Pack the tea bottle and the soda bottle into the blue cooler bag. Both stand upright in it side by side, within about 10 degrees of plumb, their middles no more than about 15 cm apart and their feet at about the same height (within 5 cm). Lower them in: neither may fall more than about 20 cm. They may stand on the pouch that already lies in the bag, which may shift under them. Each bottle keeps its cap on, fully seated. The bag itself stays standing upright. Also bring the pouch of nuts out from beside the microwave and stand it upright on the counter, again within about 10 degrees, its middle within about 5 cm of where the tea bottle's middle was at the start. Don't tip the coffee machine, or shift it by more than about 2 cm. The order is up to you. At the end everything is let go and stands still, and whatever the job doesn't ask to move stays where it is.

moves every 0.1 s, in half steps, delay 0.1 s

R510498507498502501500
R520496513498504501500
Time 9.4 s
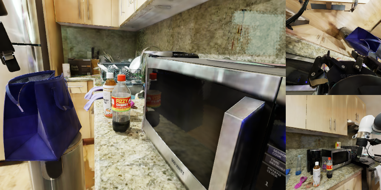C516 R422512348509597522428491569088e334436247

R554490535493512504495
R584482553489518505495
R624476579485526506490
R652476596479530508494
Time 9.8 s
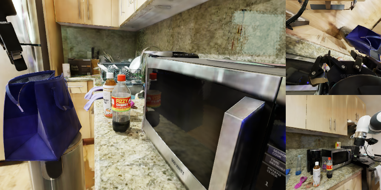C516 R429510352509597521433491573081e341433254

R669482606474534510490
R675488612470536513494
R677500616473536514491
R677508616477534515495
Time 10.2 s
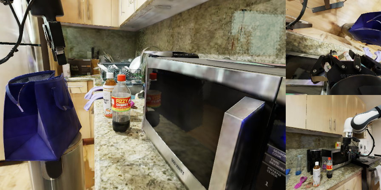C516 R451508366507599510446496584070e360429276

R666518607483530513494
R655522597487528512500
R629522582488522510500
R608518567490518507500
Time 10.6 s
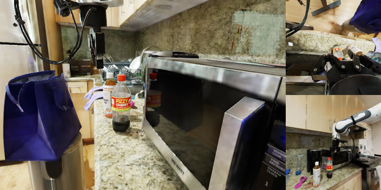C516 R472513380502600503458498591063e380434296

R579508550493514506500
R558500535495512504500
R537492519496508501500
R521486509496506501500
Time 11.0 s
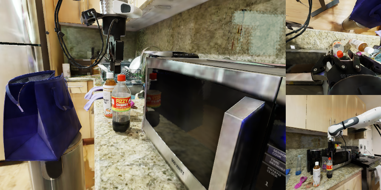C516 R481516387500600501462499593063e391440305

R513486501
R508486498
R507488496
R507490496
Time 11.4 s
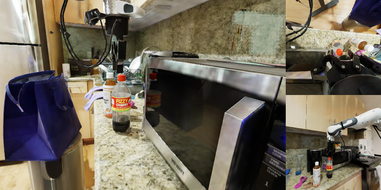C516 R482515387500600501463499593063e392442306

R507492496
R506496498
hold
hold
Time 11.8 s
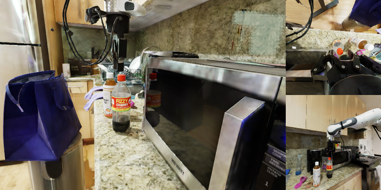C516 R482514387500600500464500593063e393442307

hold
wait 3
R505506505
R512514511
R515532515500498500495
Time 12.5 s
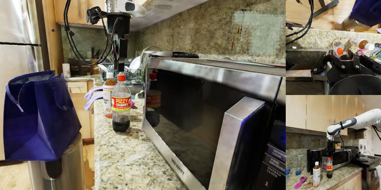C516 R483515387500600500464500593063e394443307

R515546516500498500495
R512550513502498499495
R512548513
R509534510
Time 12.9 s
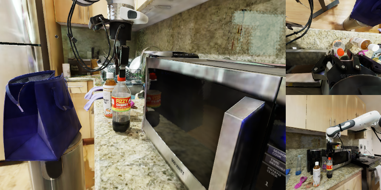C516 R484521388499600498464501593057e396445309

R506524507
R503514503503498497460
R501510504503498497460
R501506502503498497460
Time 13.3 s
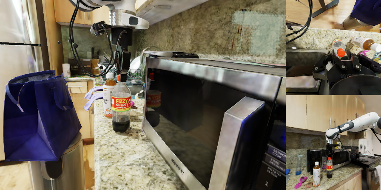C516 R485523389499600498464501593044e396446310

R501506502503498497460
R501506502503498497466
R501506502503498497471
R499506502503498497471
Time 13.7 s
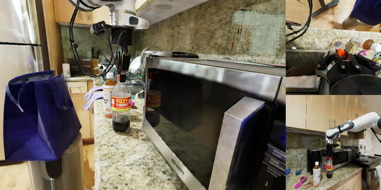C516 R485523389499600499464501593030e396446310

R498508501504498499471
R495508497
R495508497
R495508497
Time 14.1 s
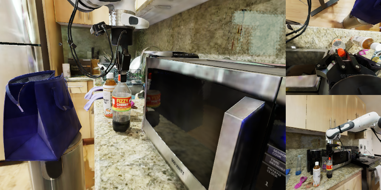C516 R485523389501600500464500593030e396445309

R496506499
R494494500
R492482500
R482448501
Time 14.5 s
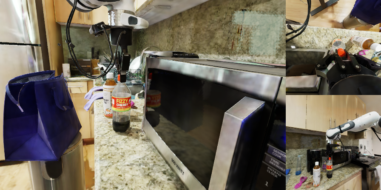C516 R485523389501600500463500593030e395444308

R472414504
R445368505501508502490
R426328509501516502490
R406308512500524500490
R396304513500528500490
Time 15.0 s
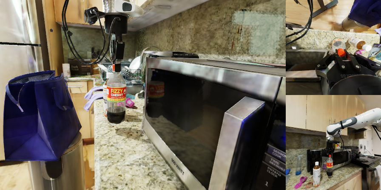C516 R477508390500600500467500594030e390441306

R387316518500530500490
R381330521498532501490
R371358535498530501490
R362380548498526501490
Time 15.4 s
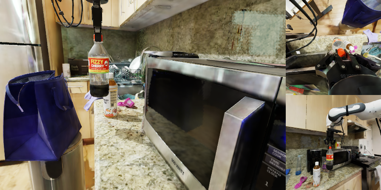C516 R459485393500600501479499598030e383436303

R354414562498520501490
R350440572498516499490
R352462578496514499490
R352472578496514499490
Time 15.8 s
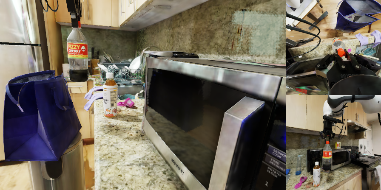C516 R436478405499600502485498599030e377435304

R354478579496514499490
R357478580498512499490
R360480584497512497490
R363478587497512497490
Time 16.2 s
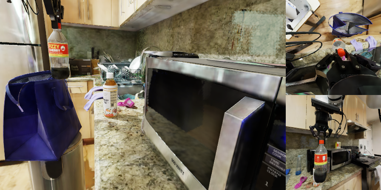C516 R412479418499600501488499599030e373436308

R364478591499512496490
R364478593499512498490
R377478587498512499490
R390476581498512499490
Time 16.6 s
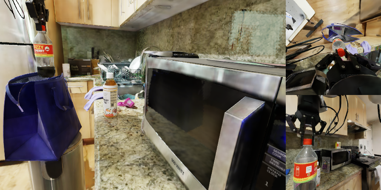C516 R388480431500600501490499599030e369439316

R413476568498512501490
R430476560500512500490
R456474544500512500490
R473472530500510500490
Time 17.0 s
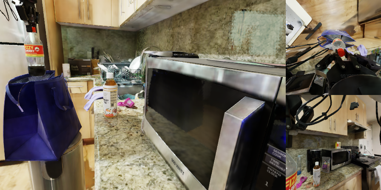C516 R375481440500600501492499600030e367445325

R488470516500510500490
R498470507500508500490
R502472501499508498490
R503472497498508499490
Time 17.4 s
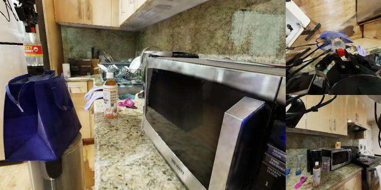C516 R373480442500600501493499600030e366449329

R503474495498508499490
R503474495499506498490
R502474499
R502470501
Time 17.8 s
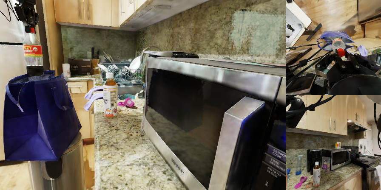C516 R373481442500600498495502600030e366450331

R503466503506504500490
R505468503506502500490
R505476503
R502488501
